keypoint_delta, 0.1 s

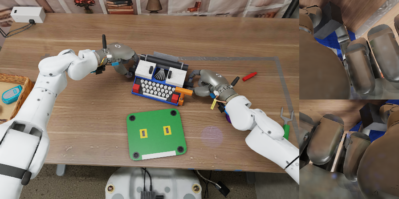R 152 742 424, -48 87 15, -30 0 -95, 19, tips -59 -149 229, -58 -177 230, -30 -138 134, -6 -138 134, 8 -149 123. L -75 744 492, 15 99 -5, 29 0 96, 19, tips -62 151 219, -63 180 220, -35 150 122, -17 156 123, 5 158 114. Camera 778, -1 90 44, 100 1 0

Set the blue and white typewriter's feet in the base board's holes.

R497501502494500480506499517t502497499i501504499 L503500500497500482508500518t501502499i501497499
